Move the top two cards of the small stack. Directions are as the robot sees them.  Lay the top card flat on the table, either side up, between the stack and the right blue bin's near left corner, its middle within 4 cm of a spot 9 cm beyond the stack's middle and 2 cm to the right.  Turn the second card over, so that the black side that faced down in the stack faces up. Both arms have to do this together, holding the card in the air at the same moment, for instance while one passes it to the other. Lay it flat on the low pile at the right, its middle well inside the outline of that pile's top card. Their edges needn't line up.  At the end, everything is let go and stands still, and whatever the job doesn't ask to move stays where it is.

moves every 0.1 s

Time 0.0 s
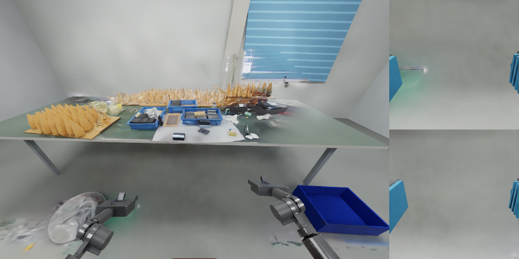C533 R594673368500565576600504497074e600636248 L404689352499566575600500501075e401639230 E500532

R497497498498502502500 L503495498500503500500 B500500502
R492497493496505504500 L507490496499506501500
R490495493496505504500 L507489495499506501500
R490495493495505504500e508497507 L508489495499506501500
R491495492495505505500e510496508 L508489495499507501500
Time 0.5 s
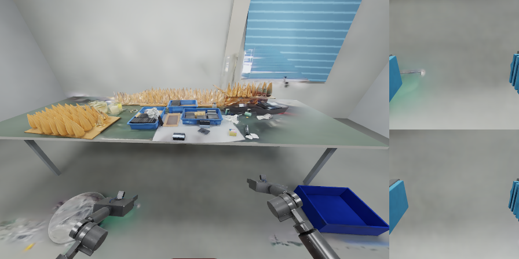C532 R592669363502570572599510488074e599635248 L407683348505567574600501492075e395637227 E500532

R493496492495505504500 L508489495499507500500
R491496493495506504500 L507489494499507500500
R490495493495505504500 L507489494499507501500
R490495493496505505500 L508490495500507501500
R491495493496505505500 L508489495500507501500
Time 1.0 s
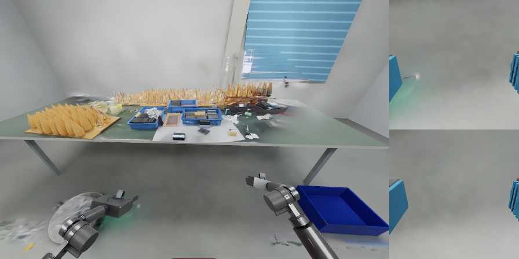C532 R588665360503575566596516477074e596634252 L411677345514567573598502479075e386634228 E500532

R491495492495505504500 L508489494499506501500
R490495493495505504500 L507489495499506501500
R490495493495505505500 L507489495499507501500
R491495493495505505500 L508489495499507501500
R490495493495505504500 L508489495499507501500
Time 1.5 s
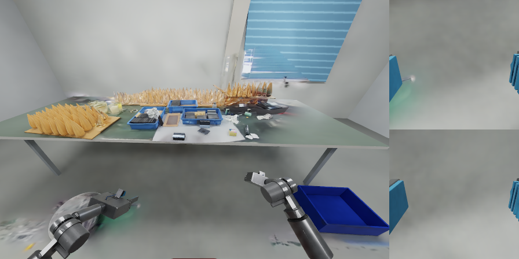C532 R584661357504580559592521466074e591632257 L414671342521569569595503468075e378631230 E500532

R490495493496505504500 L507489495499507501500
R490495493496505504500 L507489495500507501500
R491495492495505504500e499495510 L507489494500507500500
R490494493495505505496e501494511 L507489494499506500500
R491495493495505504500 L507489495499506501500
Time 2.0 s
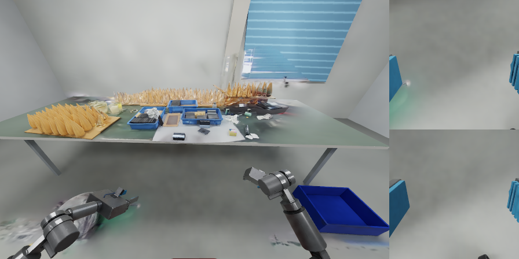C532 R580657354503585553586525455072e588629262 L418665340529570565590503457074e371627232 E500532

R491495493495505504500 L508488495499507501495e483488510
R491495492496505504500 L507489495499507501495e482487509
R491494493496505504500 L507489495500507501500
R490494493495505505500e502493511 L507489494500507501500
R490495493495505505500e504493511 L507489494499507501500
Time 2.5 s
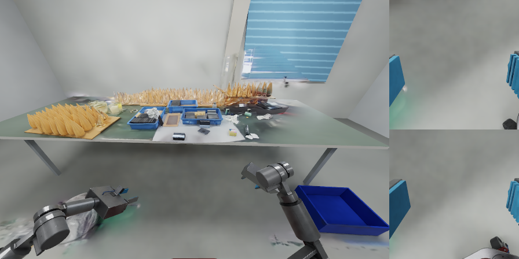C532 R575653351501588547578528444071e585626267 L421659337536571561584503446071e362619237 E500532

R492495493495505504500 L507489495499507501500
R491494493495505504500 L507488495499507501500
R490494492495505504500 L506488494500507502500e452427533
R491495493496505504500e502494509 L504490493500507503500e472444525
R491495493496505504500e504494509 L506490494500507502500
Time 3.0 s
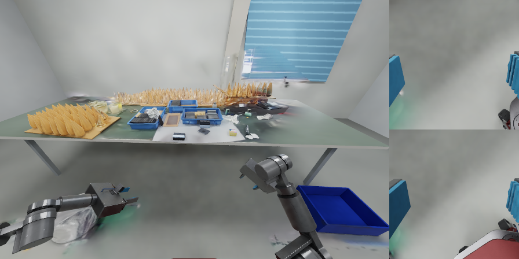C532 R571650348499592540570530435071e583622272 L424654334541573555578504437071e345594249 E500532

R492495492495505504500 L507489495500507501500
R491494493495505504500 L506489495500507501500
R491494493495505504500 L506488495499507501500
R490494493495505504500e502493508 L507488495499507501500
R490495493495505504500e505493508 L507489495500506500500
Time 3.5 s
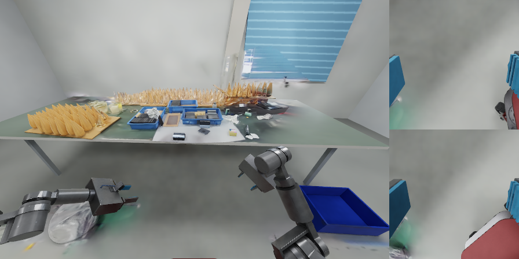C532 R566645345495594533560529426071e581618277 L428648332547574549569504428071e342581255 E500532

R492495493496504504500 L507489494500507501500
R492494492496505504500 L507489494499507501500
R491494492495505504500 L507488495499506501500
R491494493495505504495e502493508 L507489495499506501500
R491494493495505504495e505493507 L507489495500507500500
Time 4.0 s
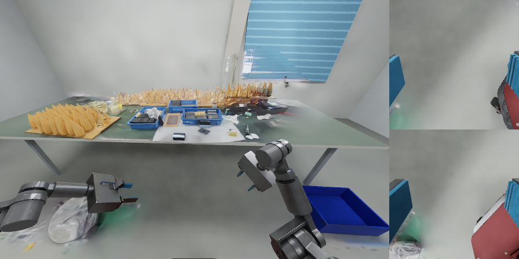C532 R562641342491596527550528418067e580615281 L431641329551575542560504420071e342574258 E500532

R492495493495504504500 L507488495500507500495
R491494493495505504500 L507488494499507501495
R491494492495505504500 L507489494499507501500
R491494493496505504500e503495505 L507489495499506501500e502506502
R491494493496505504500e506495506 L507489495500506501500e503510502
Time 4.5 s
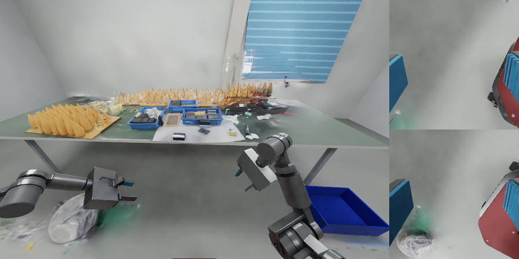C532 R558637339486597521539525411066e580611284 L434635327555576535550504414067e342572260 E500532

R492494493495504504500 L507490494499507500500
R492494493495505504500 L507489494499507500500
R492494492495505504500 L507488494499507501500e504509504
R491494492495505504500e505495504 L507489494500507501500e505512505
R491494493496505504500e508495505 L508490493499507500500
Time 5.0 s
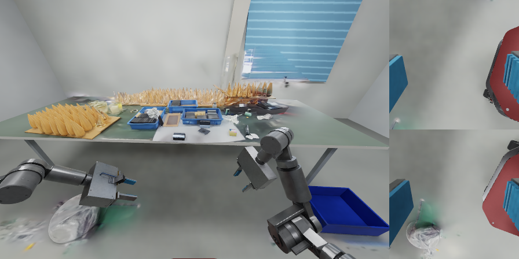C532 R554633336480597515528520406066e579608286 L438629323558577527539503408066e344573262 E500532

R492495493496505504500 L507490494499507501500
R492494493495505504500 L507488495500506501500
R491494493495505504500 L507489494500507501500
R491494493495505504500e507496504 L507489494499507501500
R492494492495504504500e511496504 L507489494499507501500
